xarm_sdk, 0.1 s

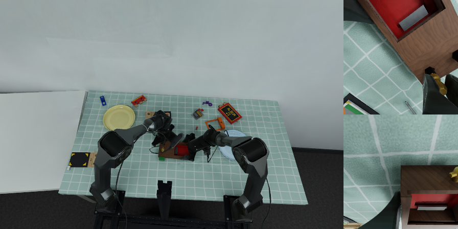R 261 -41 19, 1 50 -87, -100 3 1, 86. L 284 70 70, -1 -1 -100, -78 63 0, 19. Camera -141 30 1025, 53 1 -85, 6 -100 3
right.set_servo_cartesian([261.5, -40.6, 19.4, 179.6, 30.0, -92.0])
right.set_gripper_position(734)
left.set_servo_cartesian([284.4, 69.9, 70.1, -180.0, -0.8, -128.9])
left.set_gripper_position(158)

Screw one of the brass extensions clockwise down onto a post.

right.set_servo_cartesian([261.6, -40.7, 19.4, 179.7, 30.0, -91.9])
right.set_gripper_position(680)
left.set_servo_cartesian([287.5, 71.2, 74.1, -179.9, -0.1, -130.5])
left.set_gripper_position(239)
